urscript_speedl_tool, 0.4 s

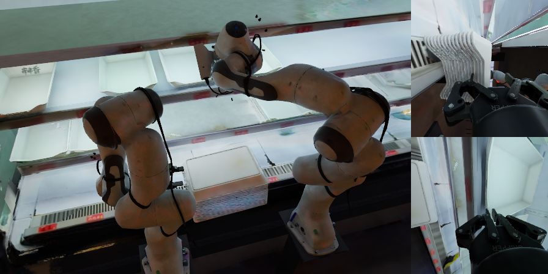R 34 630 1093, -18 81 55, -21 -58 79, 14. L -96 944 805, 96 9 25, 9 -100 1, 88. Camera 1135, 0 67 74, 100 0 0

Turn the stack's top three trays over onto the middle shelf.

speedl(in_tool([0.001, -0.001, -0.073, 0.00, 0.00, 0.00]), a=5) # right
rq_move(152) # right
speedl(in_tool([0.000, 0.000, 0.000, 0.00, 0.00, 0.00]), a=5) # left
rq_move(2) # left
